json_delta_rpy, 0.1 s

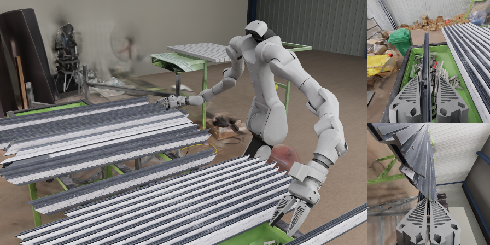R 317 -823 148, 83 -53 -16, 5 -21 98, 5. L 372 841 226, 68 22 -70, 21 -97 -9, 63. Camera 1019 1682 955, -33 -88 -34, -94 35 0

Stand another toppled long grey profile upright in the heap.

{"right": {"position": {"x": -0.3, "y": 0.7, "z": 0.8}, "grip": 0.00}}
